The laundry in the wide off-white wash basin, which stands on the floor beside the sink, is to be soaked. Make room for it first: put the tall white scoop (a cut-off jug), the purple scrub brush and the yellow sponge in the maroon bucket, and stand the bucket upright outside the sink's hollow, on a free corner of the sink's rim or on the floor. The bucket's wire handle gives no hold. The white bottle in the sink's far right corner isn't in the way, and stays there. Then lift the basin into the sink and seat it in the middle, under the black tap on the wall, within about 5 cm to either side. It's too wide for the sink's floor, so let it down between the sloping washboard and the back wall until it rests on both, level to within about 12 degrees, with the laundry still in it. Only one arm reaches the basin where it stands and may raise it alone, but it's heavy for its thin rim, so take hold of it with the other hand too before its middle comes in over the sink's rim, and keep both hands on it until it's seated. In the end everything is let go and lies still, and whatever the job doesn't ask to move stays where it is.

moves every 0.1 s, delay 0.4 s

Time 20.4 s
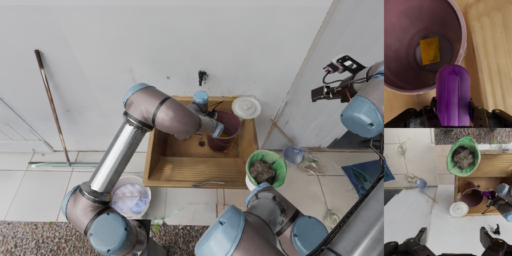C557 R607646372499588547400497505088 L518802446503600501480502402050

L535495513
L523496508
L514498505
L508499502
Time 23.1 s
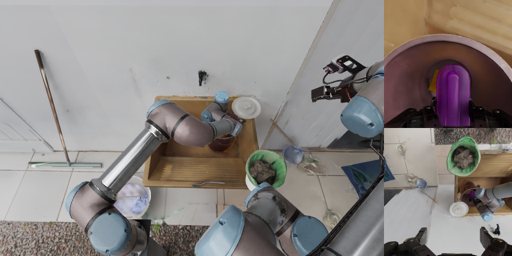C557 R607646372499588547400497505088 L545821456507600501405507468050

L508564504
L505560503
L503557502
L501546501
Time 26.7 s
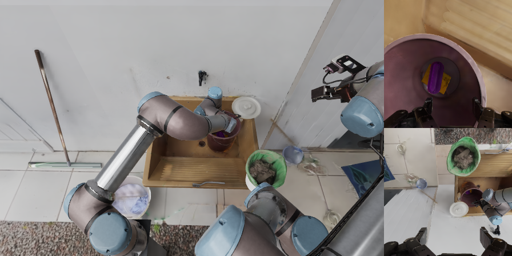C557 R607646372499588547400497505088 L528806455506600501414505449068

L416514528498446503506
L426520529499450502505
L442526527499457502500
L455530525499463502500
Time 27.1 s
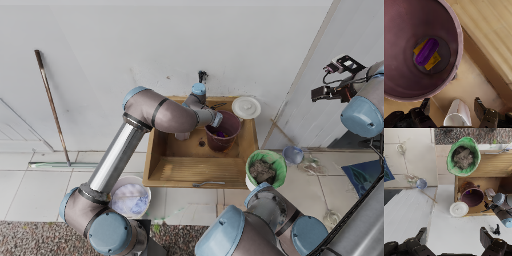C557 R607646372499588547400497505088 L505805460503600500446502416076

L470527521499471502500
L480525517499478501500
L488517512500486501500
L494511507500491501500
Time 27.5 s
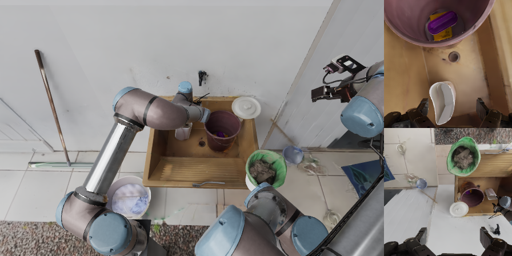C557 R607646372499588547400497505088 L488810466501600500483500401081

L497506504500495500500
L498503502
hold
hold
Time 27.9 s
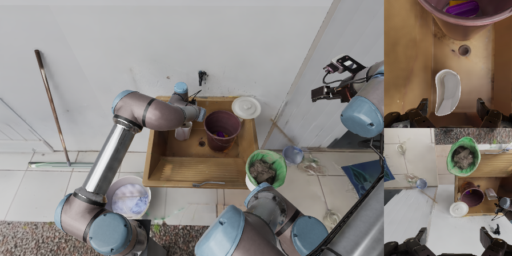C557 R607646372499588547400497505088 L483815470500600500500500400081

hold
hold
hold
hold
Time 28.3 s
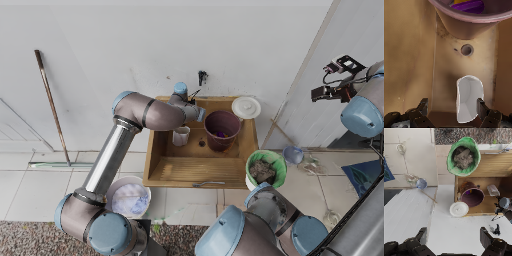C557 R607646372499588547400497505088 L482816470500600500503500400081

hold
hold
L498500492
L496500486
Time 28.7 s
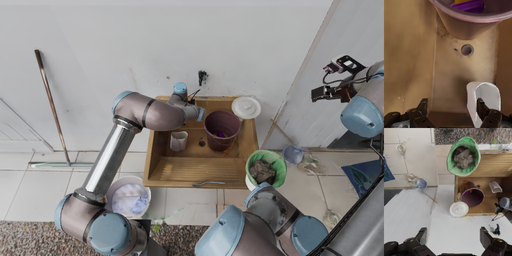C557 R607646372499588547400497505088 L482816470501600500503500400081

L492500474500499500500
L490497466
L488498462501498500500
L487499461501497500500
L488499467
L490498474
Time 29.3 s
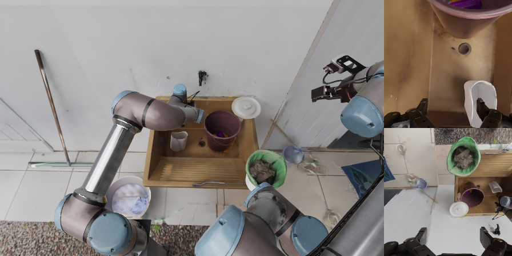C557 R607646372499588547400497505088 L481817466500600499503499400081

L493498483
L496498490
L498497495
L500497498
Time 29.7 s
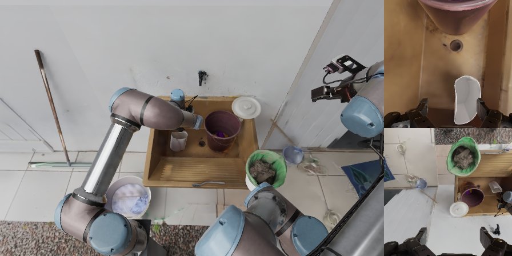C557 R607646372499588547400497505088 L478817457500600500505500400081

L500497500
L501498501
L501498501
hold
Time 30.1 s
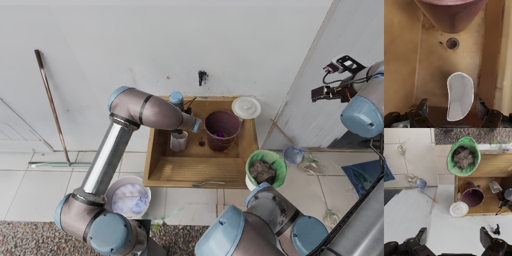C557 R607646372499588547400497505088 L477817454500600500506500400081

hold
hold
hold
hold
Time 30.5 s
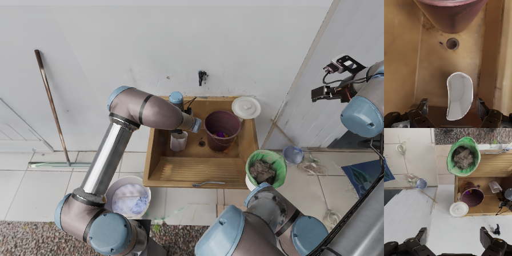C557 R607646372499588547400497505088 L477817454500600500506500400081

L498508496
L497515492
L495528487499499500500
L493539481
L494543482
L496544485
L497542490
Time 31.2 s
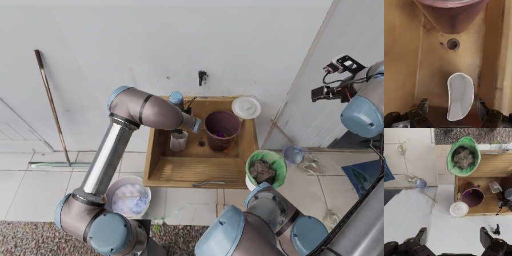C557 R607646372499588547400497505088 L477818454500600501506501400081

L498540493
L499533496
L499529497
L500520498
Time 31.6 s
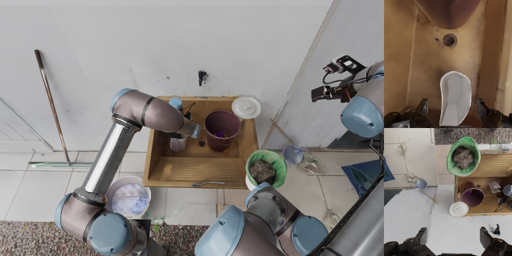C557 R607646372499588547400497505088 L476828450500600500507500400081

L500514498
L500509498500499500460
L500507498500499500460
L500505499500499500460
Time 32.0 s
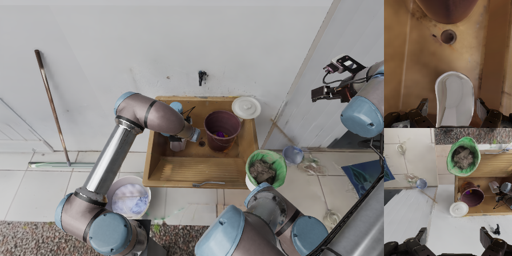C557 R607646372499588547400497505088 L476835449500600500507500400081

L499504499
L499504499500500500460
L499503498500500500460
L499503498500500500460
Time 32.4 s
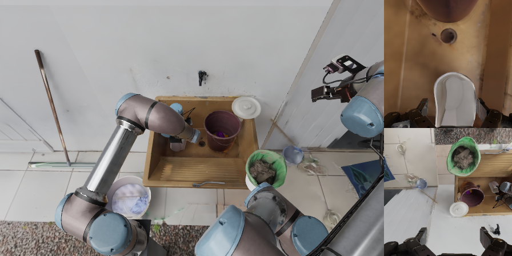C557 R607646372499588547400497505088 L476836449500600500507500400071

L499503498500500500460
L499503498
L499503498
L498503497
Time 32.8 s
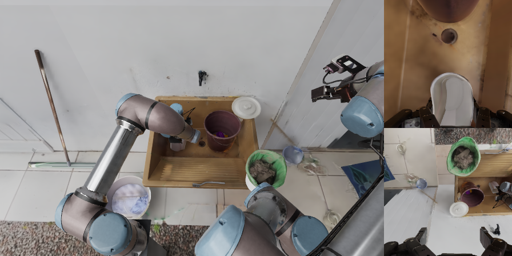C557 R607646372499588547400497505088 L476836450501600500508500400060

L498503497
L498503497
L498503497
L498503497
L498494497
L498486497
L499469497
L501452499
L508433502500502500490
L513421502500503499490
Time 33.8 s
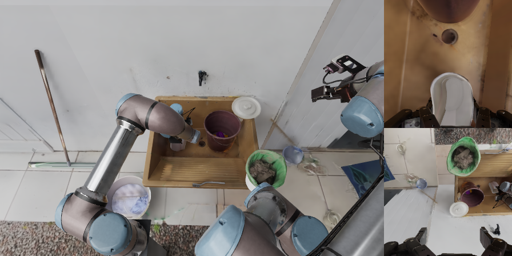C557 R607646372499588547400497505088 L476837449501600500508500400059

L519411502500504499490
L522405501501505498490
L528403501501505498490
L533403501501505498490
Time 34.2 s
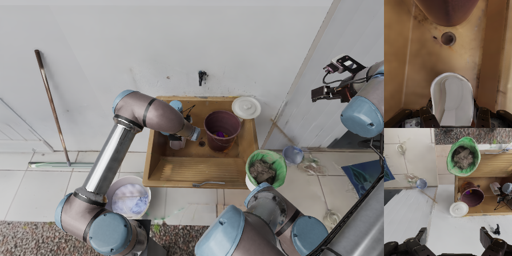C557 R607646372499588547400497505088 L477825449500600500507500400059

L544408502501506497490
L554414503501507497490
L567425504502508497490
L577435506502509496490
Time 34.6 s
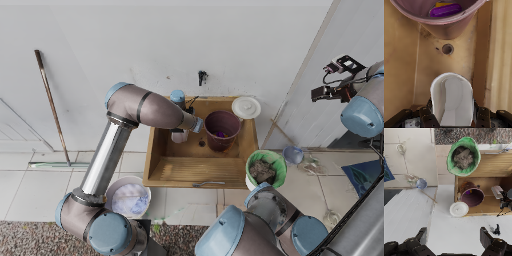C557 R607646372499588547400497505088 L482802450502600501503501400059

L587449507502509496490
L593461508502509496490
L596471508502509496490
L597478508503509496490
